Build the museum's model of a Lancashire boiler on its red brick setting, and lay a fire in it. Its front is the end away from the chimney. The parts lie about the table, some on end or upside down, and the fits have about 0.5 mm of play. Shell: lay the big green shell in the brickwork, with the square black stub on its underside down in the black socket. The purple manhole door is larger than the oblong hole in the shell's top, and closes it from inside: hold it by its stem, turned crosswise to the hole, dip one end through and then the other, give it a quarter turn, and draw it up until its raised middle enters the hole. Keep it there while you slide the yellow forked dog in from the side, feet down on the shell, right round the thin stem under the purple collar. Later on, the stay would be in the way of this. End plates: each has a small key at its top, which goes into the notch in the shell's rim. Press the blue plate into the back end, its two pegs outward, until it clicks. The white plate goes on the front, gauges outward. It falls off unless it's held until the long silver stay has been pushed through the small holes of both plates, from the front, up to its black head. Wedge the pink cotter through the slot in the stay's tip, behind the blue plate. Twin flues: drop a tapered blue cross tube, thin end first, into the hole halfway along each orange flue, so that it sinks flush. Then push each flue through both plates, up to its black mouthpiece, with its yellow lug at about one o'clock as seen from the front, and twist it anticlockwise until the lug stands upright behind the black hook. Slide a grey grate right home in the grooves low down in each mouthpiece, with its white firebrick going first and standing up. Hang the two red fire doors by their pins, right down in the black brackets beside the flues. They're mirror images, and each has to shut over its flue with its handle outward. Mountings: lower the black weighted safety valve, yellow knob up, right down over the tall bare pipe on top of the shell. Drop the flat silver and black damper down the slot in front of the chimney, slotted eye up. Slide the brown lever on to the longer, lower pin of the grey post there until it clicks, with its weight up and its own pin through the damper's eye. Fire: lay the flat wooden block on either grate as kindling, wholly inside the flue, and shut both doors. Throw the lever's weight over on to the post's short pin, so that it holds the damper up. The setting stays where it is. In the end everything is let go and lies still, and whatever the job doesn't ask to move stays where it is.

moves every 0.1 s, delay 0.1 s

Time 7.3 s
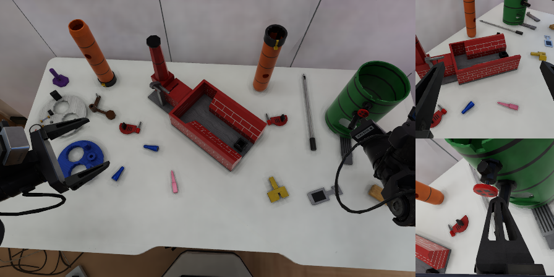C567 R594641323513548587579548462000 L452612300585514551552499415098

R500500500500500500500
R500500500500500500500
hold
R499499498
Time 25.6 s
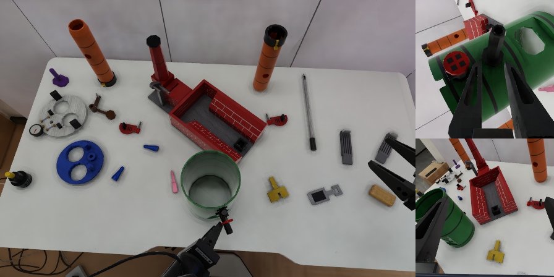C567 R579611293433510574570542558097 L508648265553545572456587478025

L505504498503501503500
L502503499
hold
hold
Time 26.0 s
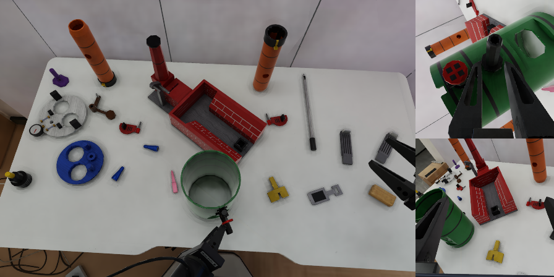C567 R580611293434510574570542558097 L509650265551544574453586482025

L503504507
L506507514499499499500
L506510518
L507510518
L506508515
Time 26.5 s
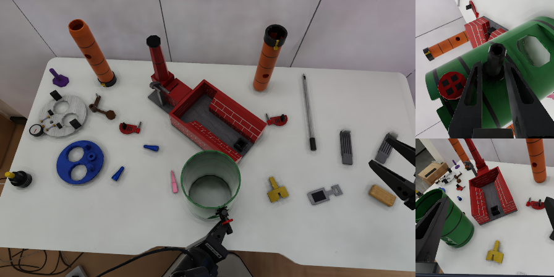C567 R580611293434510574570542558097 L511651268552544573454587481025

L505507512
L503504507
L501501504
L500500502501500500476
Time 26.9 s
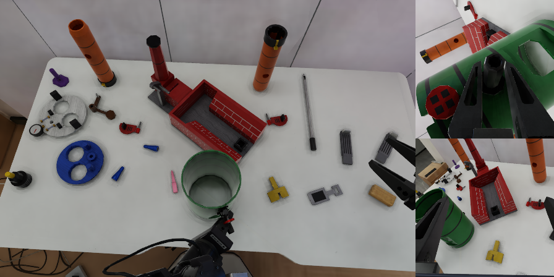C567 R580611294434510574570542558097 L513654272552544573454586481025

L500500502500500500476
L499501501500500501486
L499501502500499500486
L499500502500499500486
L499486502
L499472502
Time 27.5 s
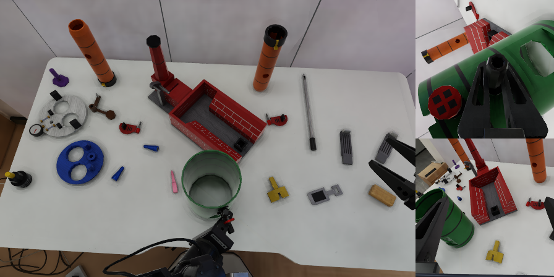C567 R580611294434510574570542558097 L514654272552544573453586481015

L496457510495497494490
L498445519491495487490
L497441527490493484490
L495445529489493484490
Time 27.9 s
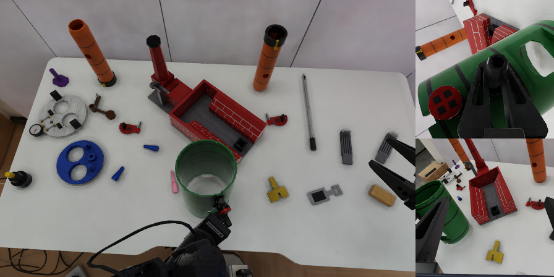C567 R580611294434510574570542558097 L511643276551552569457584468015

L494451529489492484490
L494452530489491484490
L495455529489492485490
L496457530490493485490
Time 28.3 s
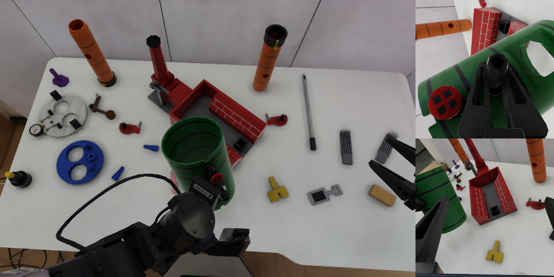C567 R580611294434510574570542558097 L509630286553558562476580446015

L497463531490492485490
L498468532489492485490
L499474532489493485490
L500479533489493485490
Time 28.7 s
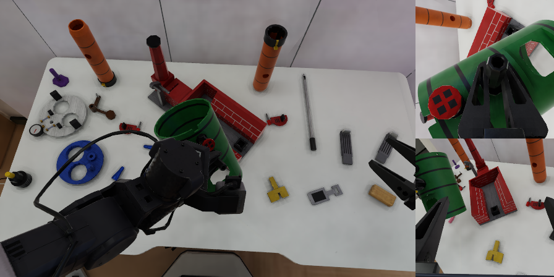C567 R580611294434510574570542558097 L508621295557561556493571430015

L501484534489493486490
L502487535489494486490
L503491536489494486490
L503495536489494486490
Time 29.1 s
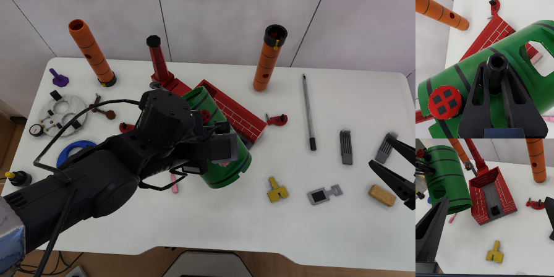C567 R580611294434510574570542558097 L508618308563561548513552415015

L505500536489496486490
L506502537488496486490
L506504538488496486490
L507506537488497486490
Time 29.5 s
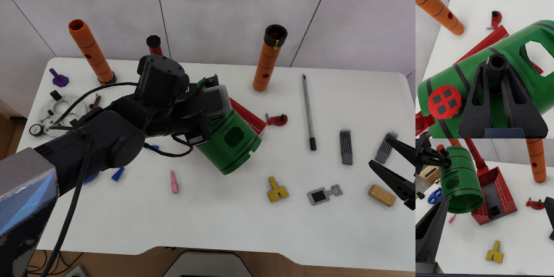C567 R580611294434510574570542558097 L511621321571559539527529408015

L506508534488498487490
L505505531491499489490
L505501525494499491490
L504501516497499493490
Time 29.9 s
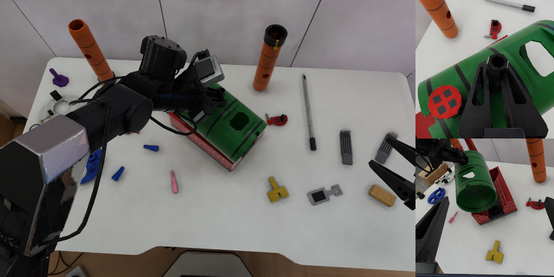C567 R580611294434510574570542558097 L512628333578555530532506406015

L504502509499500495490
L504501506500501496490
L503499505501501497490
L503496505502500497490
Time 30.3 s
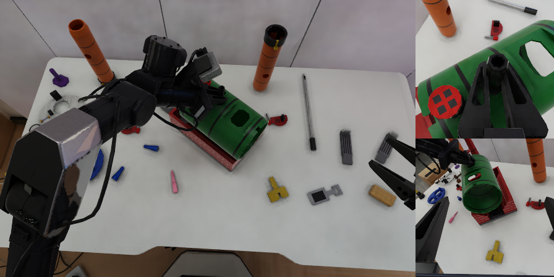C567 R580611294434510574570542558097 L513633336580554528533500406015

L503493504502500497490
L503494503501501497490
L503496503501501497490
L503495504501500497490
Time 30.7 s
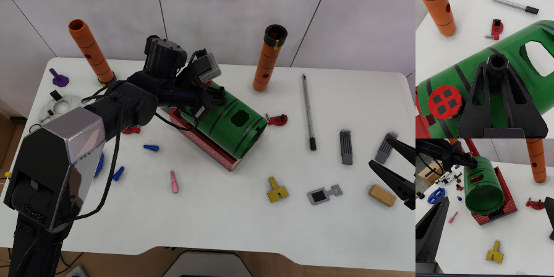C567 R580611294434510574570542558097 L513636337580553527533498406015

L503491502502500497490
L503490501503500498490
L503490500503501498490
L503490500
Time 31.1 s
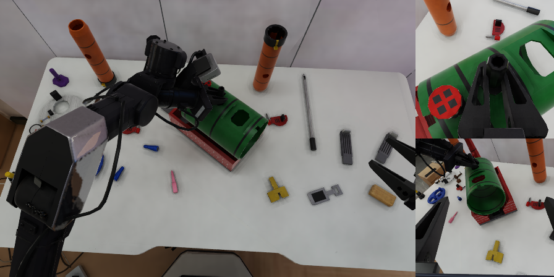C567 R580611294434510574570542558097 L513636338581552527534497406015

L503490500
L503490500
L502491500
L501493500
L501496500
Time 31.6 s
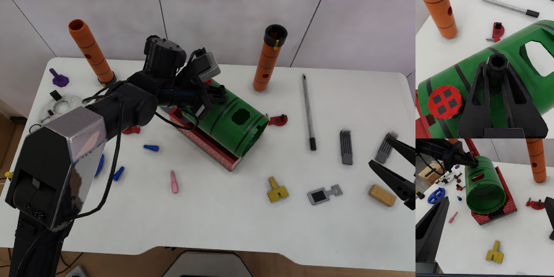C567 R580611294434510574570542558097 L514635338581551528533498406015

hold
hold
hold
L499501500500500499490
L499502499501500497490
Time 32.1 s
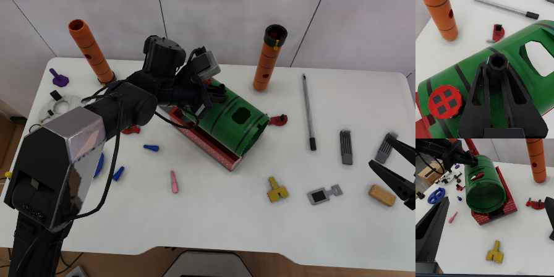C567 R580611294434510574570542558097 L514634338582550528533499406015

L498504498
L498506498501500499490
L498506499
L498507500
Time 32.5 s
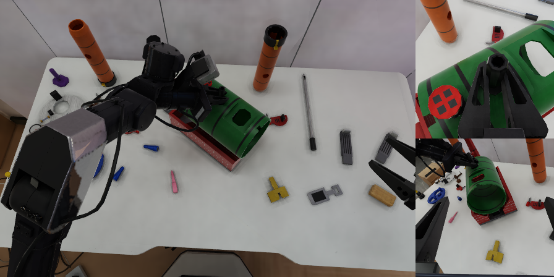C567 R580611294434510574570542558097 L514635338583548528532500405015

L498505500
L499506501
L499508501
L499508501
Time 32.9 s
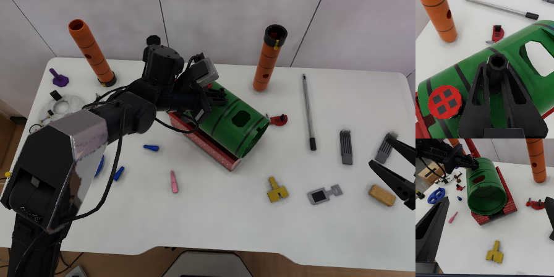C567 R580611294434510574570542558097 L514636337583547529532500405015

L499511500
L499512500
L500511500
L499509501
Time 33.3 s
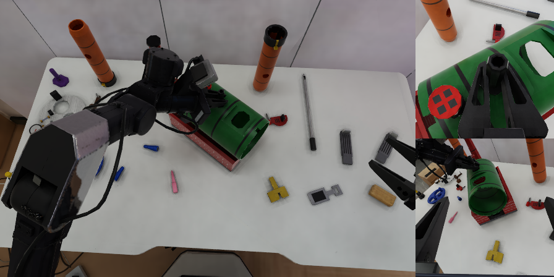C567 R580611294434510574570542558097 L514638337584547529532501405015

L500508501
L500508501
L500508501
L499508501
L500507501
L500506500
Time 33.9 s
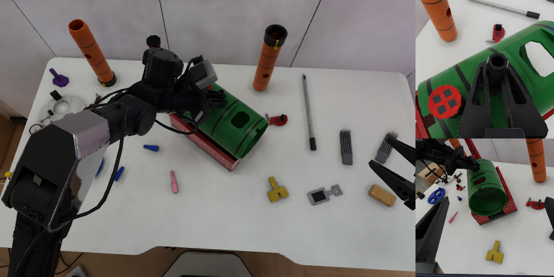C567 R580611294434510574570542558097 L513638338584547529532500405015

L500503500
L500500500
hold
hold
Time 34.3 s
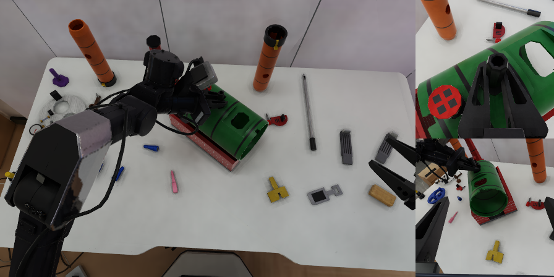C567 R580611294434510574570542558097 L514640338584547529532500405015

hold
L500500500500500500514
L500500500500500500510
L500500500500500500507
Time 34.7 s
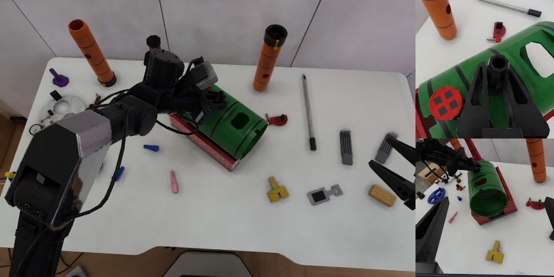C567 R580611294434510574570542558097 L514639338583547529533500405020

hold
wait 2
L487494495
L475488491
L472486493
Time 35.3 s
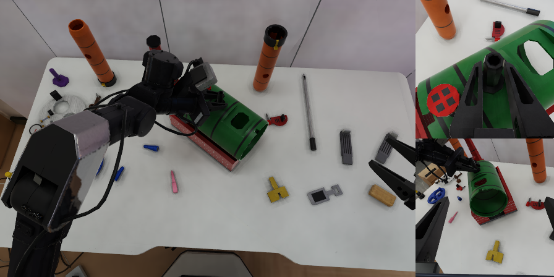C567 R580611294434510574570542558097 L512638337583547528532500405024

L477489497
L477496498499496500515
L473500500498493501515
L466503503498490501509
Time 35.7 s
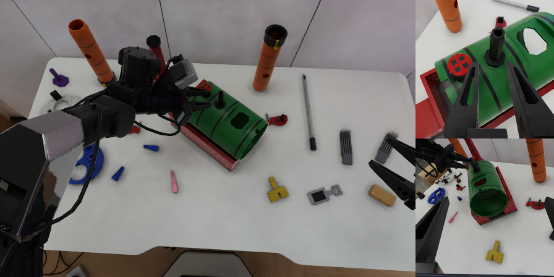C567 R580611294434510574570542558097 L504634336583547530534501406030

L462502505499489501500
L465504505498490501500
L465506506498489501500
L464507507499487501500
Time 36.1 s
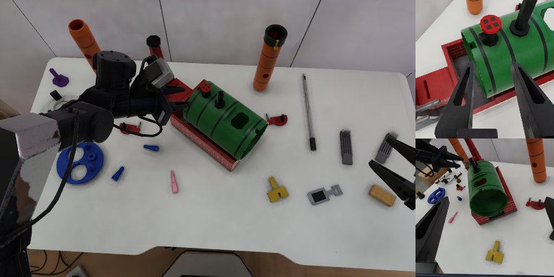C567 R580611294434510574570542558097 L489636338576549542548501412038

L461509508498486501500
L475506504498492500500
L476506505499492500500
L470507508499488501500
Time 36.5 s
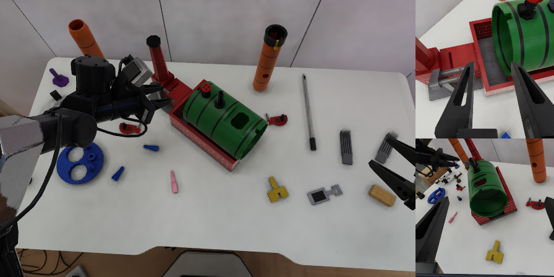C567 R580611294434510574570542558097 L478638342569550552560500420038

L463510509498486501500
L463510509498487500500
L463511509499487500500
L463512509499486501500
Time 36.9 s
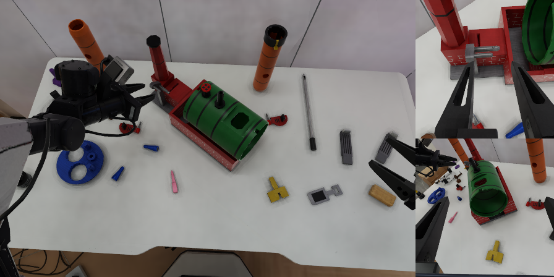C567 R580611294434510574570542558097 L465641346558551564574501432038

L463513508498486500500
L464513508498487500500
L463515509498486500500
L463514509498486500500
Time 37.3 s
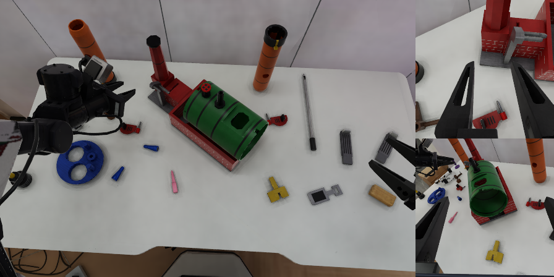C567 R580611294434510574570542558097 L451644351544552573585502448038

L463514508498487500500
L463513508499487500500
L462514509499486499500
L463514509499486499500
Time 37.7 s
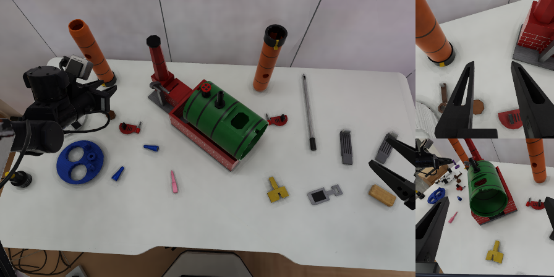C567 R580611294434510574570542558097 L437647356529552580594502465038

L462514510499487500500
L477509506499492500500
L476508506500492499500
L470509508500489499500
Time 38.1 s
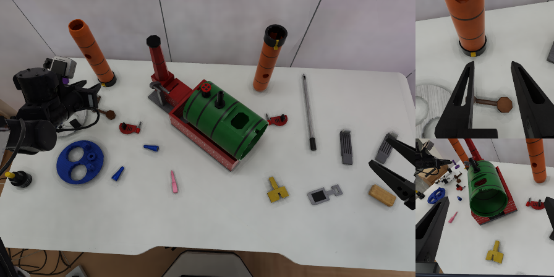C567 R580611294434510574570542558097 L425651359517552584598502479038

L462513510500487499500
L475511506499492499500
L476510506499492499500
L470510508500489499500
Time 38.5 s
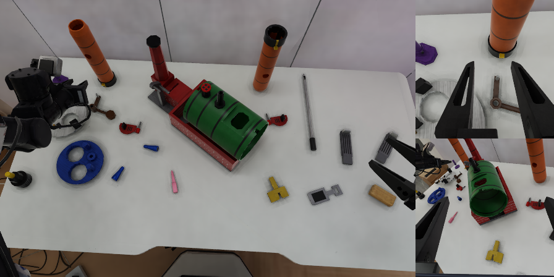C567 R580611294434510574570542558097 L414653363505552586600501493038

L463513509500487500500
L473512505500491500500
L475511506500492499500
L472510509500490499500
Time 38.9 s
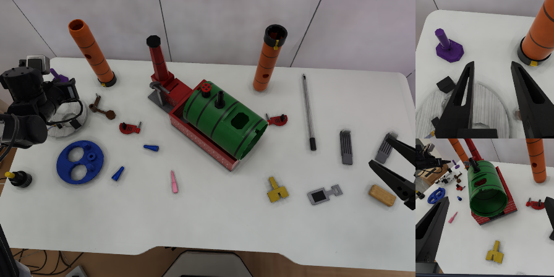C567 R580611294434510574570542558097 L403656366493551586600501507038

L469512509500490499500
L475512506500492499500
L481512506500494499500
L486510507500496499500
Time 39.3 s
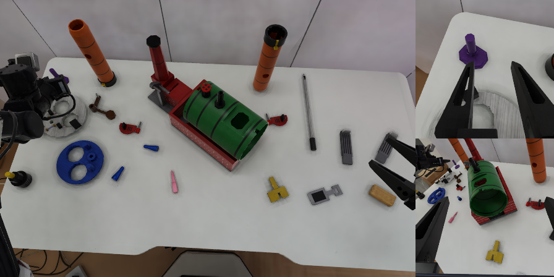C567 R580611294434510574570542558097 L393659370483549585598501519038

L489510507499497499500
L490509505499497499500
L492507504
L493507503500498500500
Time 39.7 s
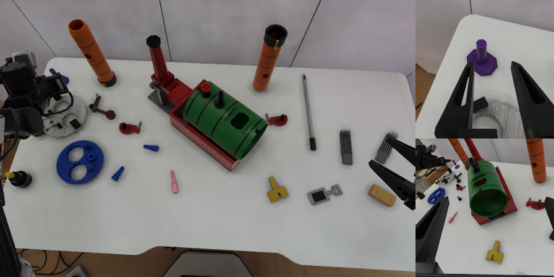C567 R580611294434510574570542558097 L389661373480549585597500523038

L493507503
L493508503499498499500
L493507503
L495505501
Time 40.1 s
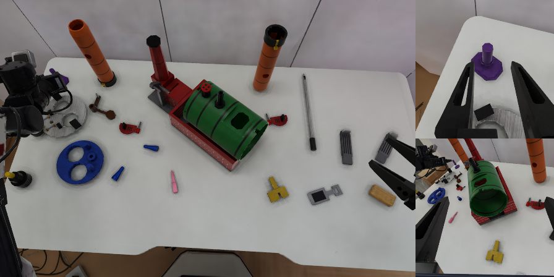C567 R580611294434510574570542558097 L387662375478549584597500525038

L497504499
L499504498
L499504498
L499503499
L500502499
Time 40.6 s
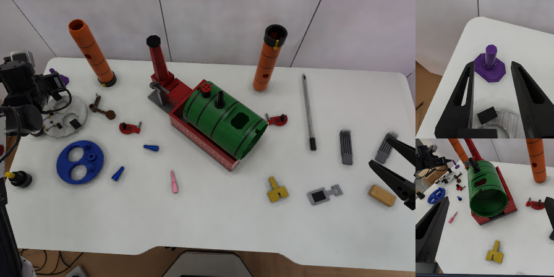C567 R580611294434510574570542558097 L386663375477549584597500526038

L500502499
hold
hold
L500506506500497500500
L500511512500494500500
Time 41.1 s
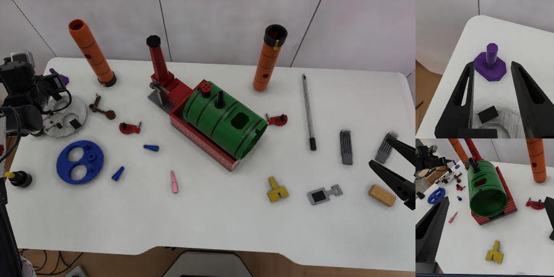C567 R580611294434510574570542558097 L385663376477549584596500527038

L500513516500496500500
L502512517
L499507515
L498505512
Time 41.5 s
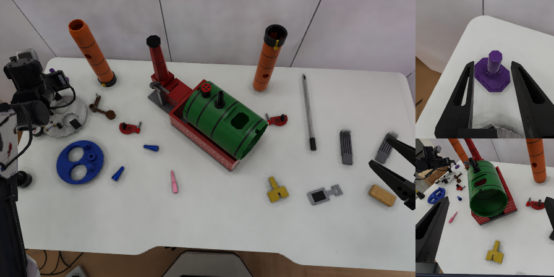C567 R580611294434510574570542558097 L384668380473550582595500532038

L499502507
L500500503
L501499501500500500462
L501499501500500500462
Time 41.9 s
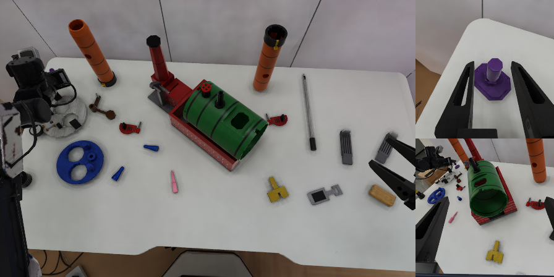C567 R580611294434510574570542558097 L384669383473550582595500532031

L502499501500500500476
L502499501500500500489
L501499501500500500489
L500499500500500500489
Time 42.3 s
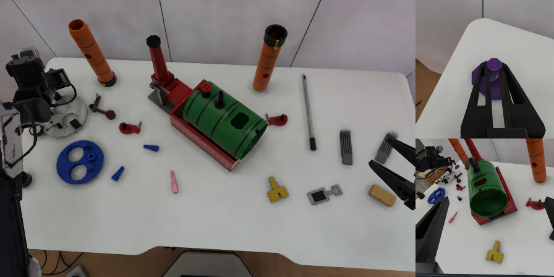C567 R580611294434510574570542558097 L383669383473550582595499532012

L502490500
L503482499
L515477495500501502490
L526475491501501503490
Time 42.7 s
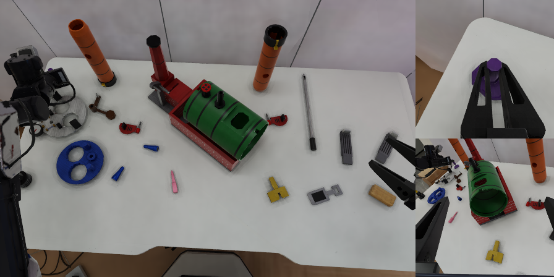C567 R580611294434510574570542558097 L384667382472551581595500533012

L536480488500503502490
L537484487499503502490
L535484485499502503490
L523489491
